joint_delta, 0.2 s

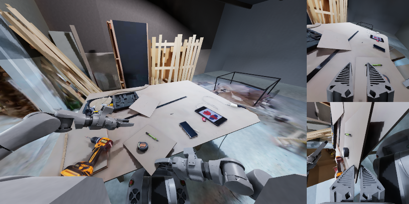R joints -114 -21 8 -134 117 -57 -39, 104 3 45, 31 77 -56, -27 -50 -82, 20. L joints 102 66 -24 -122 -61 40 -31, 324 203 147, 49 -65 -58, -68 -70 21, 59. Base. Camera -114 28 612, 84 0 -55, 0 -100 -1

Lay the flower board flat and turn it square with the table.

R528464511526540480494480 L500500500500500500500499 B500500500
